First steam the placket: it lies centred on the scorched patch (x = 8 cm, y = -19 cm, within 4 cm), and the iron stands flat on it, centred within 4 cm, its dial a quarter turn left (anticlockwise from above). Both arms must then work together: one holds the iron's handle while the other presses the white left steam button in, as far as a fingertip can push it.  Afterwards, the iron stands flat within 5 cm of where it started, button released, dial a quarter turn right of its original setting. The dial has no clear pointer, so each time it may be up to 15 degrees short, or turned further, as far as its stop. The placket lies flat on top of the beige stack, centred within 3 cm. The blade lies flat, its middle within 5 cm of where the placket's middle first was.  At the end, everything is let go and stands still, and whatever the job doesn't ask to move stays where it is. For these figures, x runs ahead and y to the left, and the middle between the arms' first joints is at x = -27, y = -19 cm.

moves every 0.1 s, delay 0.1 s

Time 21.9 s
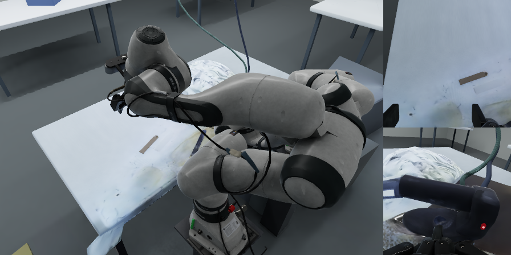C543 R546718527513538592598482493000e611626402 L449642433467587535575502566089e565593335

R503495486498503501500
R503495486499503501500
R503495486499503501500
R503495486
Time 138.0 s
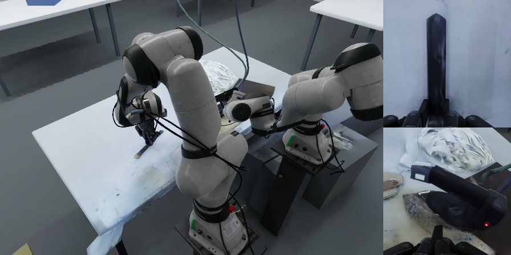C543 R546712517497560580592471525000e624603410 L449736479500600500587500451022e484582412

R505497509515513509500
R503498509514513508500
R500499510514513508500
R499500510514513508500
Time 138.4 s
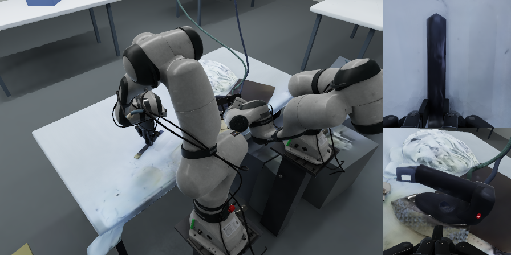C543 R549714517502551586596475512000e625611405 L449736479500600500587500451022e484582412

R498501510514514508500
R498499509511511507500
R497497509508507505500
R498495508506505503500
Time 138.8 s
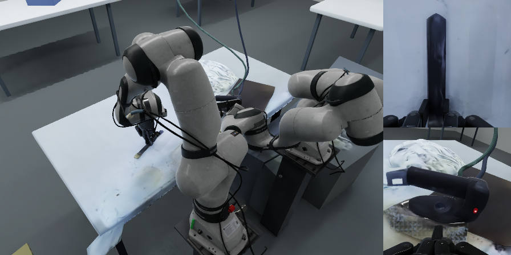C543 R549716518509542590598481499000e623620401 L449736479500600500587500451022e484582412

R499494507504504502500
R500495506503503502500
R500495506502503502500
R500495505502502501500
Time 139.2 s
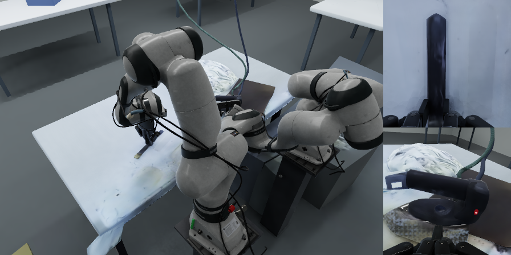C543 R549715519510541591598482497000e622623401 L449736479500600500587500451022e484582412

R499496504
R499497502
hold
hold
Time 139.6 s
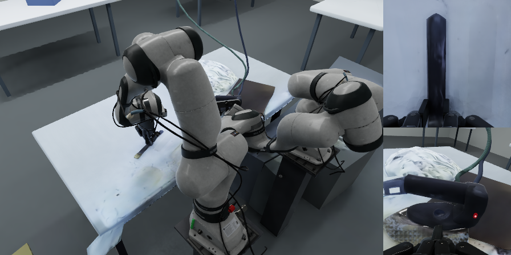C543 R549714520511539591598483495000e622625400 L449736479500600500587500451022e484582412

hold
hold
hold
R503503511 L500499499500500500538
R505506522 L500499499500500500538
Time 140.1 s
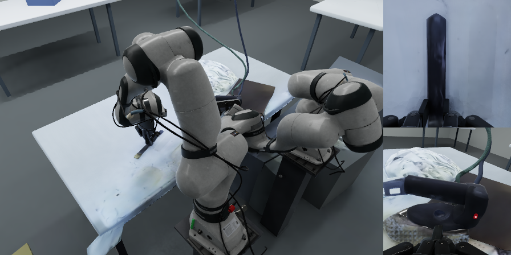C543 R549714520511539592598483495000e622625400 L449736479500600500587500451022e484582412

R507508533499499500500 L500499499500500500537
R507511540 L500499499500500500527
R507511539500497501500 L500486500500500500518
R507510535500497501500 L500473500500500500509
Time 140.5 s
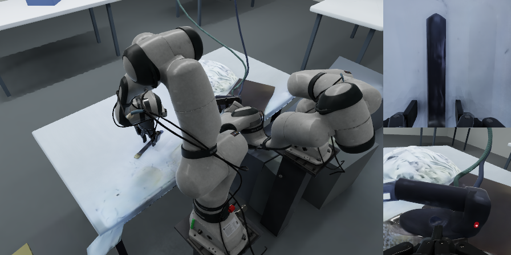C543 R551716529513539591598482494000e615627401 L449736479500600500587500451060e485581411

R505508527500496500500 L498460499
R504507521500496500500 L497451498
R502505513500496501500 L492448494
R501504507500497501500 L489449490
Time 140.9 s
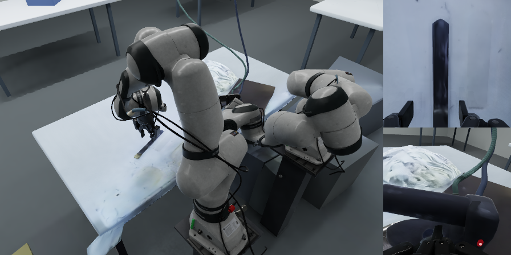C543 R552718536513539591598482494000e609629401 L448725480499600499587500451060e489577407

R500502503500497501500 L488454488
R500502501500497501500 L492467489
R499502501500497501500 L494474491
R499502501500497501500 L496479493
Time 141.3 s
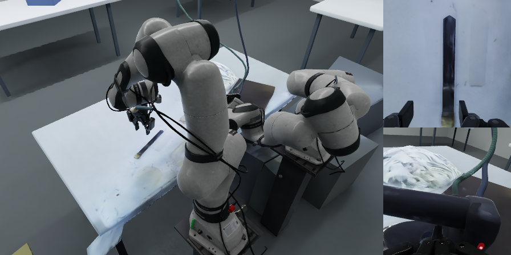C543 R552719537513539591598482494000e608630401 L443714478498600499587501451060e494573401

L496481494
L496483495
L497484496
L497486497
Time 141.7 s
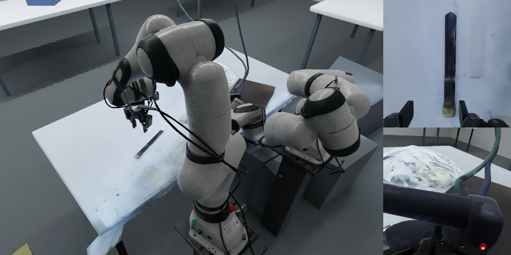C543 R552719537510539592598482497000e608631401 L441708475498600498587501451060e497571398

L498488498
L498489499
L497489499
L497490500
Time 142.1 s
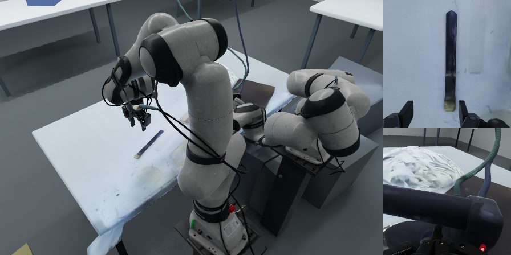C543 R552719538510539592598482497000e608631401 L440706474498600498587501451060e498570397

L498492500
L499494501
L500497501
L501498502502500498500
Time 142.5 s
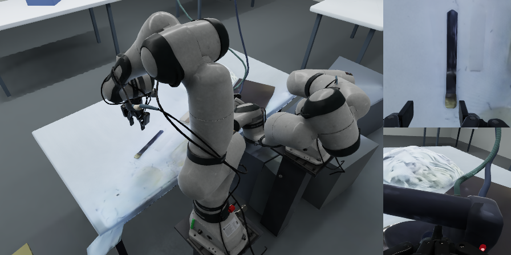C543 R552719537510539592598482497000e608631401 L440704474498600498587501451060e499570396

L501498502502500498500
L501498502502500498500
L500498501
L500498501
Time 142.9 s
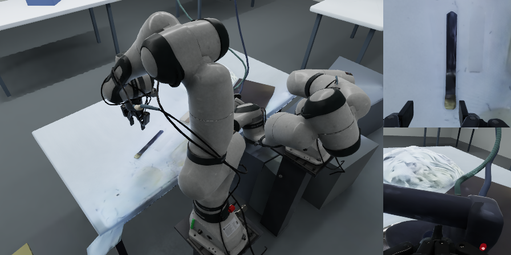C543 R552719537510539592598483497000e609631401 L440704474500600500587500451060e499570396

hold
hold
R501503498499500500500
R501508497
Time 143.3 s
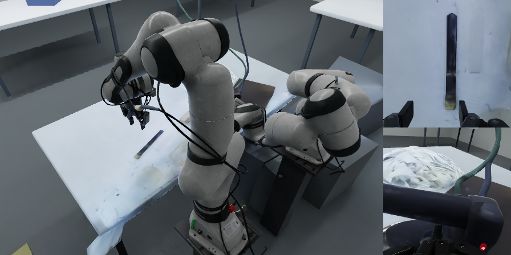C543 R552719537510539592598483497000e609631401 L440703475500600500587500451060e499570396

R501513495497500500500
R501517494496500499500
R491517493496500500500
R482519492495501499500
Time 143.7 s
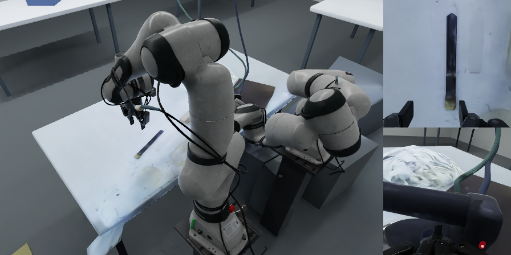C543 R552720537510539592598483497000e608631401 L440703475500600500587500451060e499570396

R478520496495501499500
R475520500495500499500
R478520505495500499500
R483518508496500499500
R492518509496499499500
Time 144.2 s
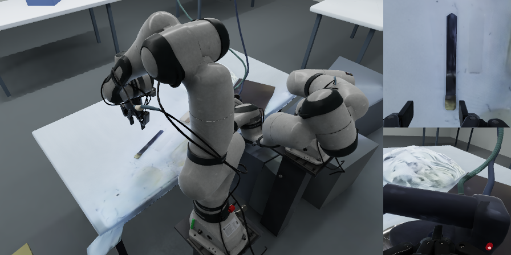C543 R550720538510539591599484496000e607632402 L440703475500600500587500451060e499570396

R499518510496499498500e477502508
R507519509496499498500
R516520506496500498500
R521522499496500497500
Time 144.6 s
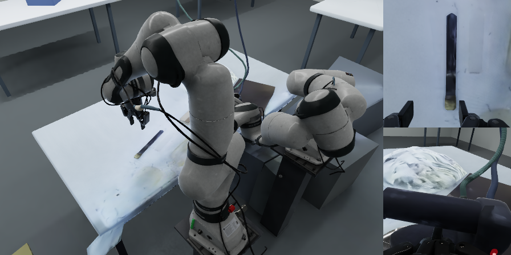C543 R550720540509539591599485497000e605632402 L440703475500600500587500451060e499570396

R525523493496501497500
R523523487496501497500
R521521482495502497500
R513521479495502498500e508490499
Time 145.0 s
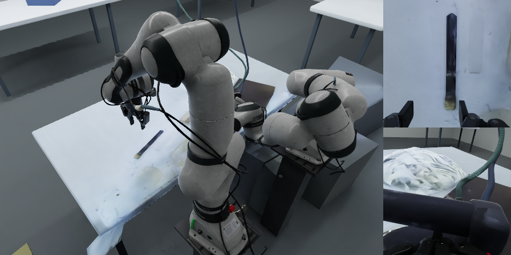C543 R552720540508539592599484498000e606633401 L440703475500600500587500451060e499570396

R507522476495502498500e507491499
R498522477495502497500
R490522480495502497500
R483522485495502497500
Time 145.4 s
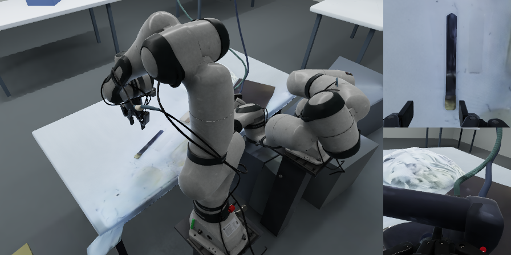C543 R552720538508538592599485498000e609633401 L440703475500600500587500451060e499570396

R477521489494502498500
R476521494494501498500
R474520499494500498500
R480518502494499498500
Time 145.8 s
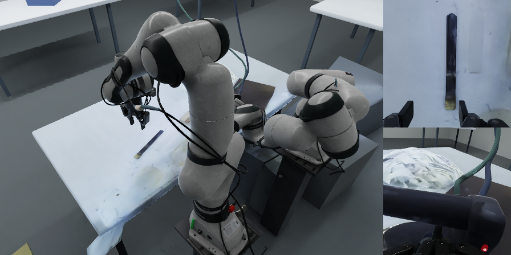C543 R552720538510538592599484495000e608633401 L440703475500600500587500451060e499570396

R486516505495499498500
R495518505495499498500e479499508
R503519506495499498500
R511520503495499498500
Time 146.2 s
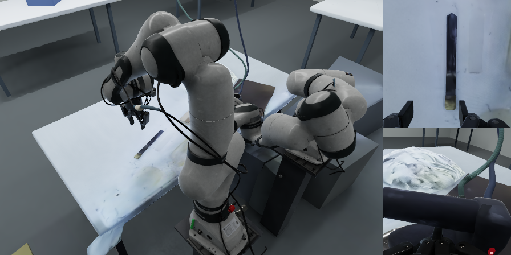C543 R550720539510539592599485496000e606633401 L440703475500600500587500451060e499570396

R519521499495499497500
R522522494495499497500e499494501
R525522490495500497500
R521524484495501497500
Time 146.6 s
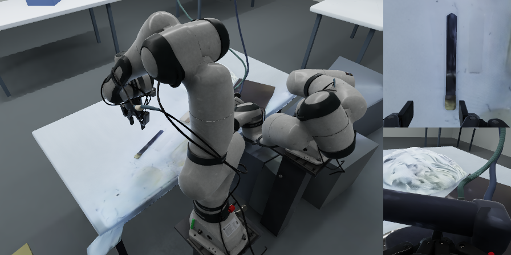C543 R551720540508539592599485497000e606634401 L440703474500600500587500451060e499570396

R515524479495501497500e507491499
R507525478495502497500
R500526477495502497500
R492525479495502497500
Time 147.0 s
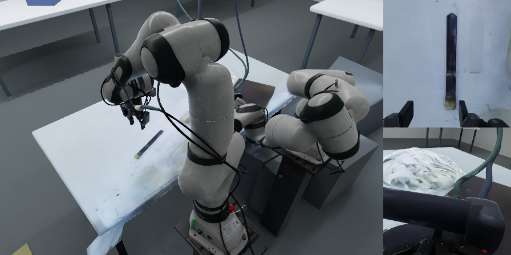C543 R553720539507538592599485498000e609634401 L440703474500600500587500451060e499570396

R484524481494502497500
R479523485494502497500
R474523489494501498500
R475523494494500498500
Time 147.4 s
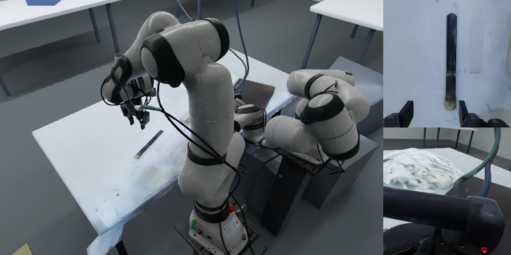C543 R552720539510538592599484496000e609635401 L440703474500600500587500451060e499570396

R476522499494499498500
R483522502494499498500
R491520504494499498500
R499521504494499498500e479497508
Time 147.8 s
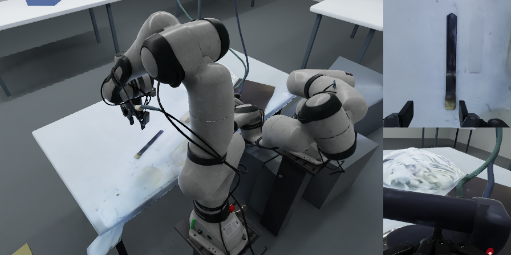C543 R551720539511538592599484495000e607635401 L440703474500600500587500451060e499570396

R507522504494499498500
R514524499494499498500
R521525494495500497500
R522525488495500497500
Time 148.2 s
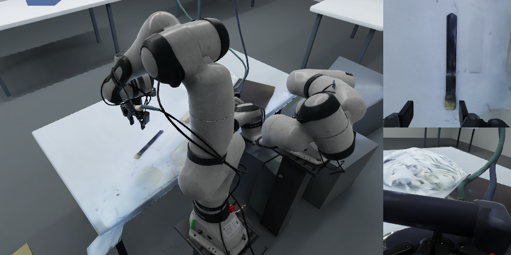C543 R551720541508539592599485497000e607635401 L440703474500600500587500451060e499570396

R522525483495501497500e506489500
R518524479495501497500
R512523476494502497500
R503523476494502497500e503489501
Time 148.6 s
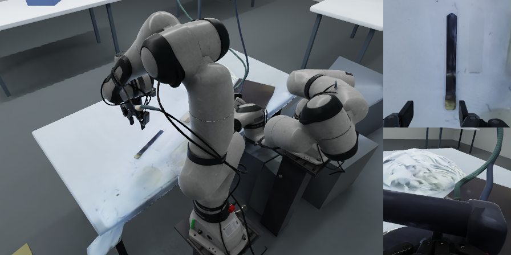C543 R552720540507538592599485498000e608635400 L440703474500600500587500451060e499570396

R495524475494502497500
R487524479494502497500
R480524483494502497500
R477523488494501498500
